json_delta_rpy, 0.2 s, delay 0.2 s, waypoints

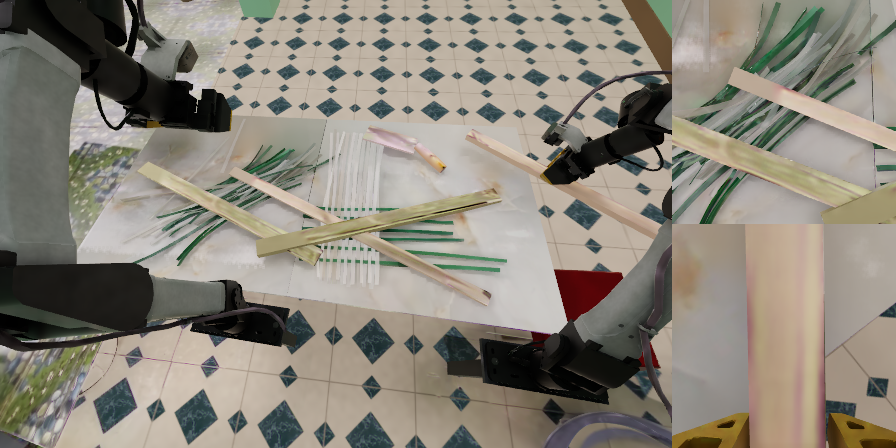R 450 -381 58, 21 36 -91, 81 -59 -4, 29. L 277 361 315, 49 3 -87, 2 -100 -2, 94. Camera -55 36 619, 46 14 -88, 16 -98 -7

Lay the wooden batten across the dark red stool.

{"right": {"position": {"x": -108.4, "y": -151.0, "z": -7.0}, "rotation": {"roll": 0.6, "pitch": -1.6, "yaw": -27.2}, "grip": 0.00}, "left": {"position": {"x": 0.0, "y": 0.0, "z": 0.1}}}
